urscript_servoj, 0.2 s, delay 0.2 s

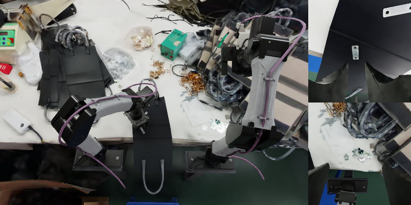R joints -10 85 109 -86 -4 -10, 278 -304 314, 47 -1 -88, 0 -100 1, 87. L joints -44 90 50 -49 1 -76, 148 67 37, 1 -2 -100, 53 -85 2, 27. Camera -163 -8 913, 46 2 -89, 2 -100 -1
servoj([-0.1807, 1.4917, 1.9096, -1.5045, -0.0779, -0.1673]) # right
rq_move(0) # right
servoj([-0.7690, 1.5674, 0.8662, -0.8508, 0.0127, -1.3276]) # left
rq_move(176) # left

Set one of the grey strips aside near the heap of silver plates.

servoj([-0.7816, 1.5487, 0.8605, -0.8525, 0.0005, -1.3467]) # left
rq_move(177) # left
